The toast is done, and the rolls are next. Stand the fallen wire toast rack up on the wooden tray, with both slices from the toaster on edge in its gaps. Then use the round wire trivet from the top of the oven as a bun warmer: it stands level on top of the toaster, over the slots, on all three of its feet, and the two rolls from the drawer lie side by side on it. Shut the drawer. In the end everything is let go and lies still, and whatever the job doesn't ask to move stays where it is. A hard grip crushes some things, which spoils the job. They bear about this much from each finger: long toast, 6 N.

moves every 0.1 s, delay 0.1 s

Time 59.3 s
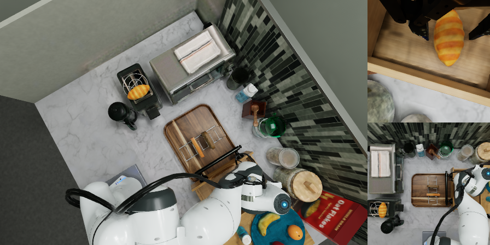C585 R584750195498600499574501432077e484612192

R501500500500500500460
R500500500500501500460
R500500500500501500460
R500500500500500500460
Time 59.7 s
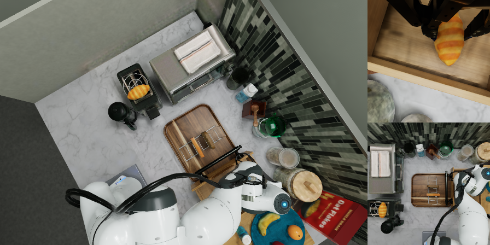C585 R584751195498600500573501432049e484612193

R500500500500500500460
R500500500500500500460
R500492500
R500484500
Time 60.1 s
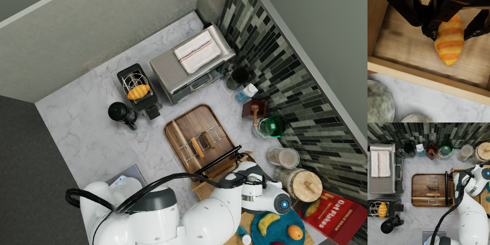C585 R584750195499600500573501432048e484612192

R499463500
R498448499
R494442502
R491447505
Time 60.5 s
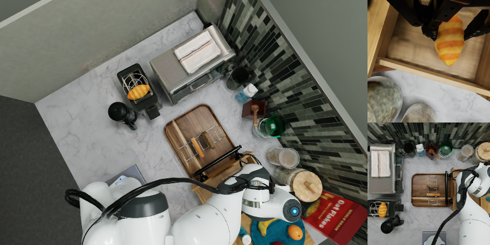C585 R584734195499600500573501432048e478606191

R481459513499502500490
R472466518
R458476528499503500490
R451482533500504500490
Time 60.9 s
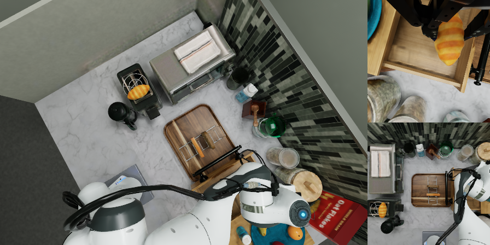C585 R576717202499600500572501430048e465597190

R446488537499504500490
R446489538499504499490
R446489539499504499490
R446489539500504499490
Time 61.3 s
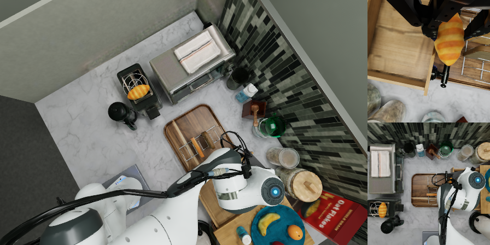C585 R553711219498600500567501426048e449589187

R446489538500504500490
R446489538500504500490
R447489539499504500490
R447489538499505499490
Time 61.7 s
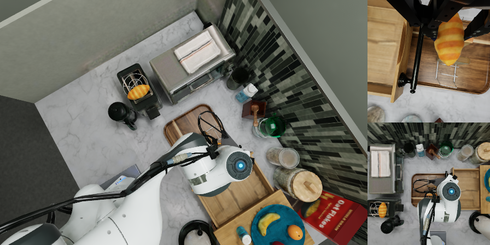C585 R531707237498600501563502422048e434586182

R446489539499505499490
R446489538500504499490
R446489539500504500490
R447489539500505500490
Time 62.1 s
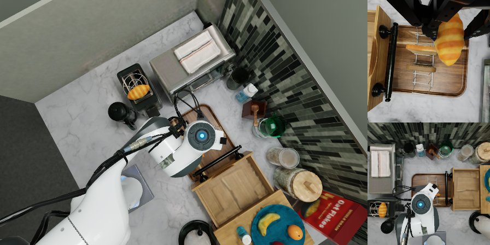C585 R508702254498600500558501418048e424585179

R447489539499505500490
R447489539499504500490
R448489540500504500490
R449489540500504500490
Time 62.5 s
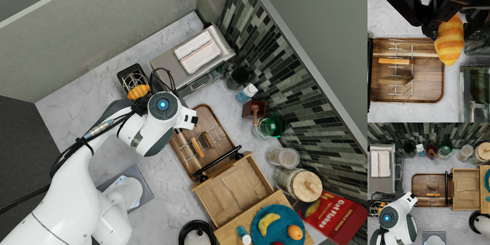C585 R485697272498600500553501415048e419585178

R450491541500504500490
R452493543499503500490
R456496546
R458497547499502500490
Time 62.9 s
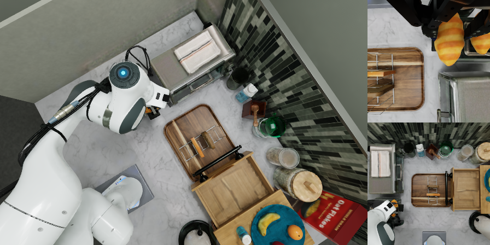C585 R464694290498600500549501413048e420585183

R461498548
R462500549
R465501549
R467502547
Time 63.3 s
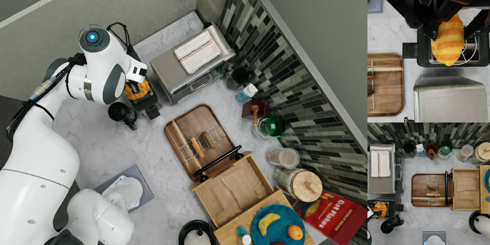C585 R446694311498600500548501412048e425587195

R480506529
R492510513
R502506501
hold
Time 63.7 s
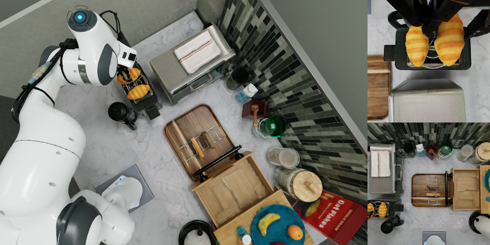C585 R438697321497600499548501412048e430590205

hold
hold
hold
hold
hold
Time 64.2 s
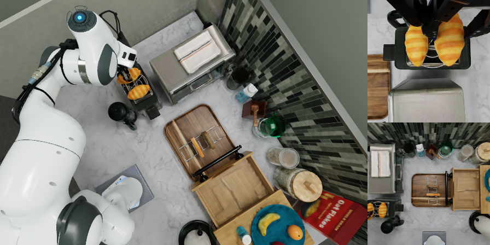C585 R438697321498600500548501412048e431590206

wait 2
R500503500
R500506500
R500514501
R500520502
R500521502
R500518502
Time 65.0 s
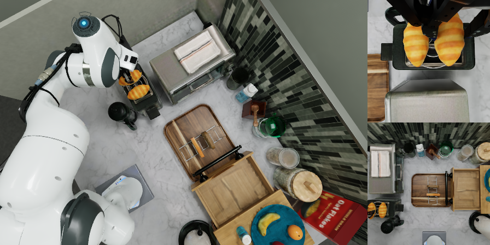C585 R438703321498600499548500412048e431590207

R500512501
R500509501
R500505502
R500503502
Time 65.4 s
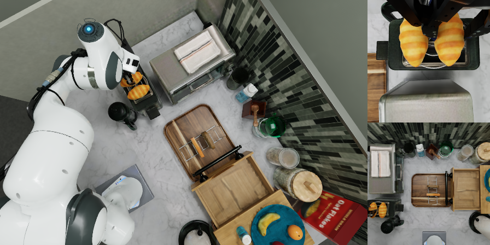C585 R438707321498600499548500412048e432591208

R500502502501500500514
R500501501501500500514
R500501500500500500514
R500500500500500500510
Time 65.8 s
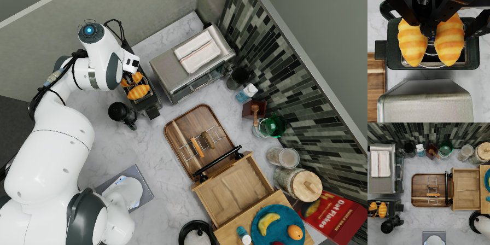C585 R438708321498600500547501412057e432591208

hold
hold
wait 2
R500494501
R500488501
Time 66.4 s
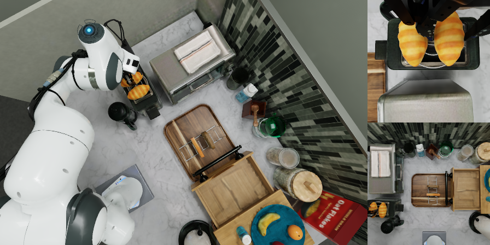C585 R438708321498600500547501412062e432591208

R501474498
R502465495499501500500
R514471484499507500500
R525484474500512500500
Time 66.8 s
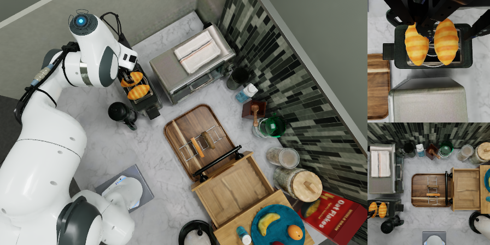C585 R440697320499600500545501411062e430589204

R541502461500518500500
R545509455501521500500
R548512453501522500500
R547511454501522500500
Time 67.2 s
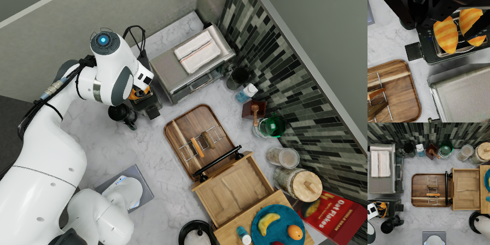C585 R457697304499600500518500402062e426587193

R547510453500521500500
R547510454500521500500
R547511454500522500500
R547511454500522500500
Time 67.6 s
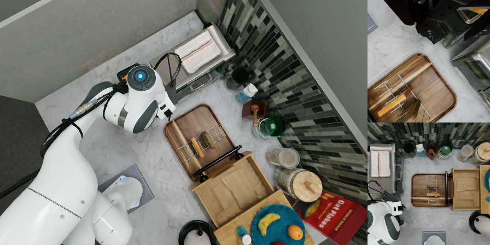C585 R478701284499600500485500401062e423585185

R548511454501522500500
R548510454501522500500
R547510454500521500500
R548510454499521500500
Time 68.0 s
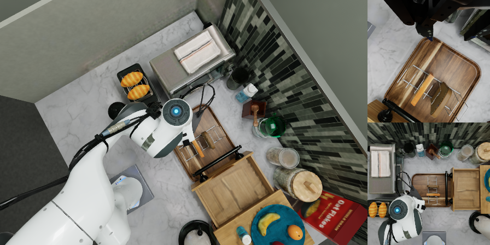C585 R498705264499600502453501412062e423585182

R549511454499522499500
R549512455500522499500
R546513457500520500500
R545515458500518500500
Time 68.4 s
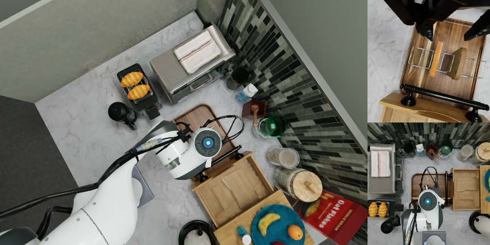C585 R518710244500600502426501433062e429585183

R541520463499513500500
R536524466499510500500
R527525473500505500500
R523524478500502499500
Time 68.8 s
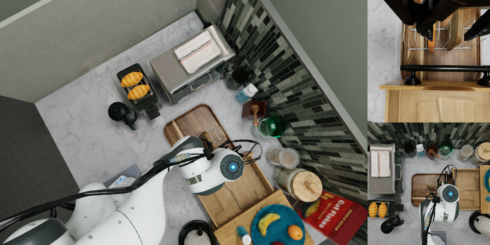C585 R534718228500600501415500448062e439587185

R513517487
R508511493
R503503497
R502501498
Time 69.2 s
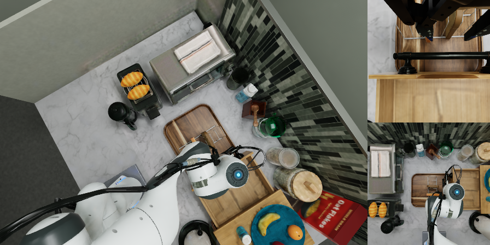C585 R539725223500600501414501449062e445588187

hold
hold
R500506500
R500511499
R500524499
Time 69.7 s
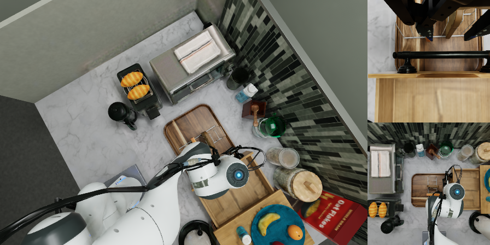C585 R539726223500600501414501449062e446588187

R500533499
R501537498
R503534497
R510518485
